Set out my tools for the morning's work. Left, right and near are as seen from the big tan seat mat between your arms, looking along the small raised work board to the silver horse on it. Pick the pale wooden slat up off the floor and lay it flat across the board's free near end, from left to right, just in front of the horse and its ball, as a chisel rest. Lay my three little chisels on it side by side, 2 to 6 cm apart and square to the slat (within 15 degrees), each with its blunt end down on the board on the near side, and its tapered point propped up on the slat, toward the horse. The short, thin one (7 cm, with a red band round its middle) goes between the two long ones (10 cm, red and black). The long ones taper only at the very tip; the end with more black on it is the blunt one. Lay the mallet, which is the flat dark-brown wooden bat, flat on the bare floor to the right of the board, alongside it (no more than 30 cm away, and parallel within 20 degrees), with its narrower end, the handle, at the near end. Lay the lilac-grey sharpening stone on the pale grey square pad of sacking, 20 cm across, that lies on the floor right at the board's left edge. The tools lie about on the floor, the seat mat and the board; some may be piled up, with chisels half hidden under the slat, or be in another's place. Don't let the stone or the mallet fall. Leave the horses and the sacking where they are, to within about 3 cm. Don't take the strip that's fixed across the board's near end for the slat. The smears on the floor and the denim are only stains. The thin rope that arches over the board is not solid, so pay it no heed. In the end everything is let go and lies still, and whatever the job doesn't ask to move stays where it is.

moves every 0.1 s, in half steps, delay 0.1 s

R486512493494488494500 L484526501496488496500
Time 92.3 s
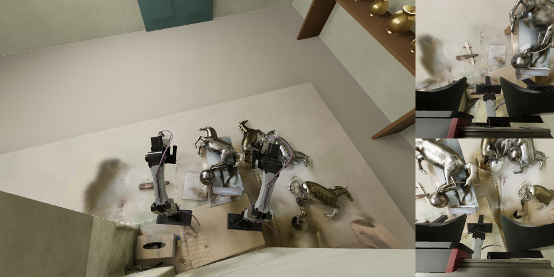C562 R572780355502586550600502493087 L434781363503588547600500493087

R475526486491476487500 L470552500491476491500
R475524486491476487500 L470548498493476491500
R475516482495472484500 L468544496495472490500
R473512480497470482500 L466548499497468488500
R475510482497472484500 L468546496497470488500
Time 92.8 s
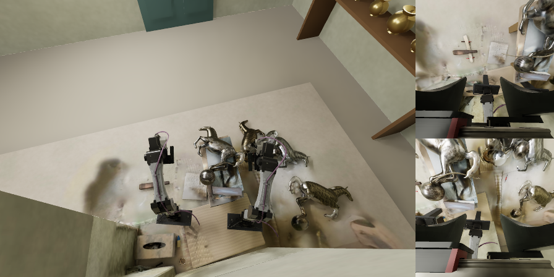C562 R567787352499591542600497508087 L428793364500592540600496509087

R477512484497470484500 L468548494497468488500
R477516484497470484500 L466552495497466488500
R475514484497470484500 L468548496497468488500
R477512486499470484500 L468552496497466488500
R477514486499468484500 L466558499497466490500
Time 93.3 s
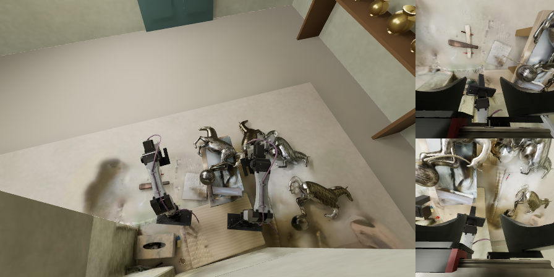C562 R561792349499594535596491528087 L420806363498594534595491530087

R477514488499470486500 L468560498495466490500
R477514488499468488500 L466564497493466489500
R477516488497468488500 L460570499491464489500
R477516488497468488500 L458572497491464489500
R477518488499468490500 L458574495491464491495
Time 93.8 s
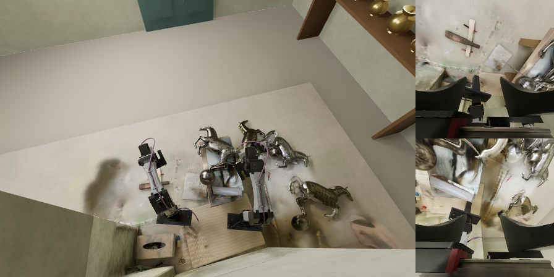C562 R556798346499596528587487548087 L413820363497596529586488550087

R475518488499468490500 L458574495490462493495
R475516488499468490500 L458572495490464493500
R473518488499468492500 L458576493490462495500
R475520488499468492500 L457578491490462495500
R473520488499468492500 L459578491490462495500
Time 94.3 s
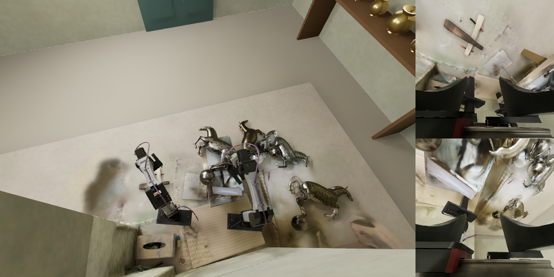C562 R550804343500598521575487565087 L405835363495597523572487568083

R471520488498466494500 L459578489490460497500
R471522488498466494500 L459580489490460497500
R471522488498466496500 L459582487490460497500
R471524488498466496500 L459584487490460497500
R469524488498466498500 L463584487490460499500
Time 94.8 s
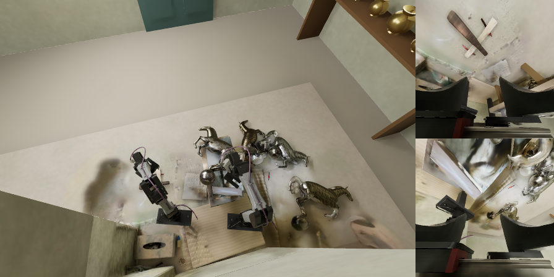C562 R544810340500599514558489580087 L397852362493598517554489584083

R467524487496466498500 L463584487490460499500
R467528487496466498500 L465584487490460499500
R467532487494466500500 L465584485490458501500
R469536488494466500500 L467582483490460501500
R469540488492466499500 L469582484490458501500
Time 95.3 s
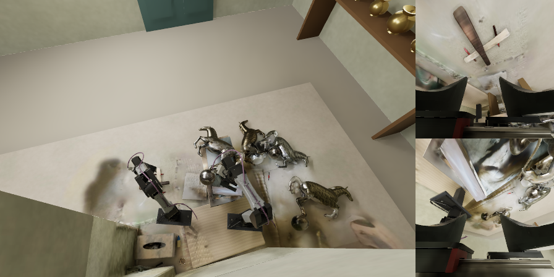C562 R538816338500600510540491591087 L391870362490599511533493594083

R465546485490464501500 L467584485490458501500
R467548485490464501500 L471580486490458503500
R467552483488464503500 L469580488490458503495
R469550484488464503500 L465574491494458506495
R471548484490466503500 L462566495495460508500
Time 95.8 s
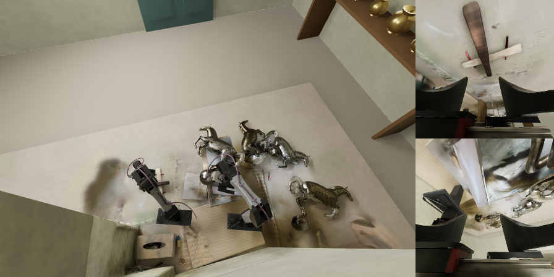C562 R534826335501600503520496598087 L388887359490599501510500599078

R477536486492474503500 L464544503497470508500
R483534491494482504500 L465532509499478510500
R486534495496486506500 L467530514501484510500
R488536495496488504500 L469530510501486508500
R488530493496488504500 L475528506500488506500
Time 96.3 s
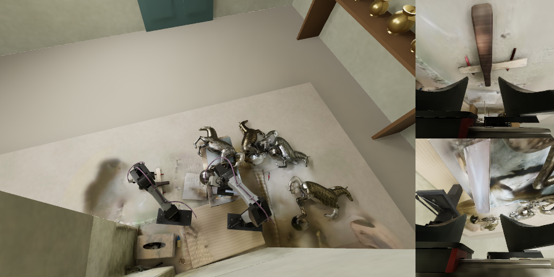C562 R532833334500600501509499600087 L386896358488599498498502600078

R488526495496490504500 L475522508500490506500
R488522495496492504500 L473518510501490508500
R488522495496492504500 L471516510501490508500
R488522493496492504500 L473516508500492506500
R488522493496492504500 L475518508500492506500
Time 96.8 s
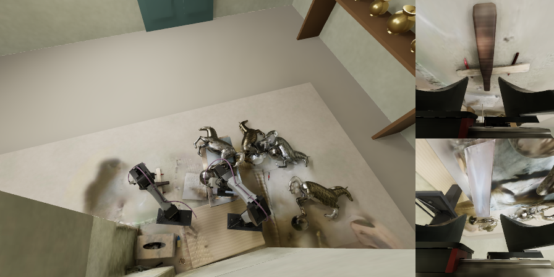C562 R532837334500600499506501600087 L386900358488599497494503600078

R488516495496494504500 L475514508502494506500
R488510495498494504500 L475508508501494508500
R488508497498496506500 L477502508502496506500
R488506497498496506500 L477500506500496506500
R490506495498496504500 L477502506500496506500
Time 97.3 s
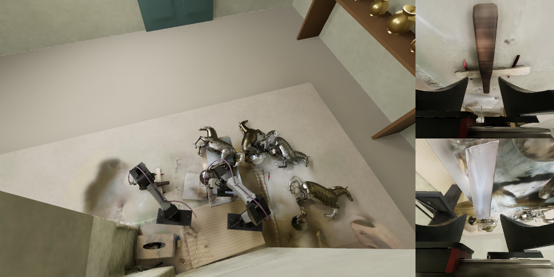C562 R531838333500600498505502600087 L386902359488599497493502600078

R490504497 L477502506502496506500
R490504497 L479502506502496506500
R490506497 L480502504500496506500
R490504497 L482502505
R490504497 L482502505
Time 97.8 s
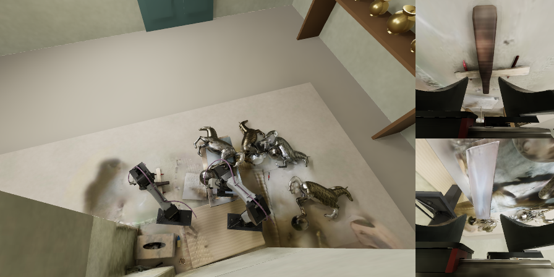C562 R531838333500600498505502600087 L385902359487599497492502600078

R490504497 L482502505
R490504497 L482502505
R490504497 L482502505
R492504497 L484500505
R494504498 L488500503
R496502498 L492500501
L496500500
